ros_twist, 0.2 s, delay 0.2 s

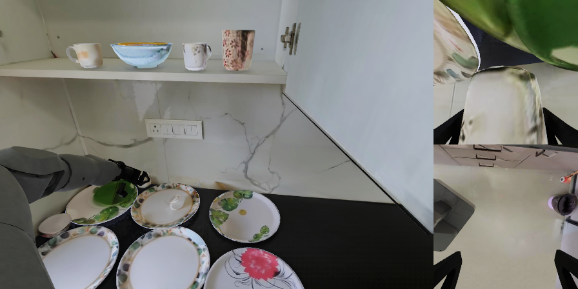R 347 -240 487, 27 -1 -96, 62 -77 18, 89. L 452 943 74, 69 19 -70, -27 96 0, 71. Base. Head 45 28. Camera 94 77 715, 63 62 -46, 70 -71 0

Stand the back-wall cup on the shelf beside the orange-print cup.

right_twist: {linear: {x: 0.000, y: 0.000, z: 0.000}, angular: {x: 0.00, y: 0.00, z: 0.00}}
right_gripper: {position: 0.089}
left_twist: {linear: {x: -0.139, y: -0.061, z: 0.098}, angular: {x: 0.00, y: -0.03, z: 0.01}}
left_gripper: {position: 0.030}
cmd_vel: {linear: {x: 0.000, y: 0.000}, angular: {z: 0.00}}
head: {pan: 0.00, tilt: 0.00}
